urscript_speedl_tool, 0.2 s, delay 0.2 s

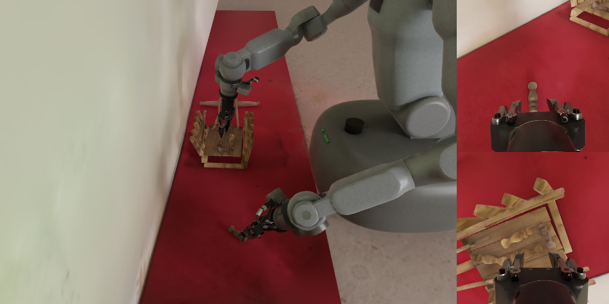R -17 801 1259, -10 99 7, -42 2 -91, 46. L 57 866 794, -47 75 46, 70 0 71, 47. Camera 920, 0 58 81, 100 0 0

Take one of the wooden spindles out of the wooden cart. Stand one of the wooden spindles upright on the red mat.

speedl(in_tool([0.025, 0.027, 0.026, -0.03, 0.16, -0.67]), a=5) # right
rq_move(135) # right
speedl(in_tool([-0.004, 0.000, 0.018, -0.01, 0.07, 0.01]), a=5) # left
rq_move(133) # left
